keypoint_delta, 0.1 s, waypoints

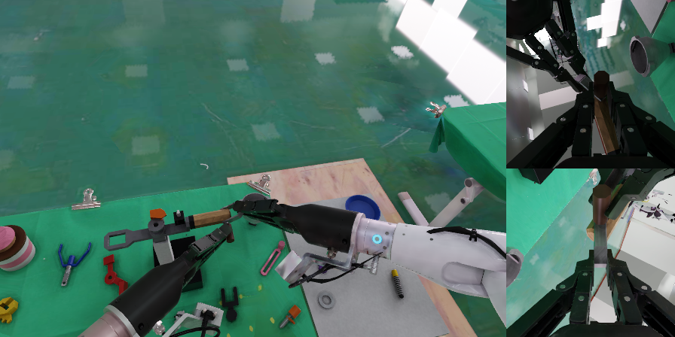R 16 537 358, -81 39 43, -48 -87 -10, 13. L -17 554 308, 58 22 78, -27 96 -7, 15. Camera 763, 6 75 65, 100 -7 0

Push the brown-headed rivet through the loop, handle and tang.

R499499500499496499505508500 L496499507500495501498505501
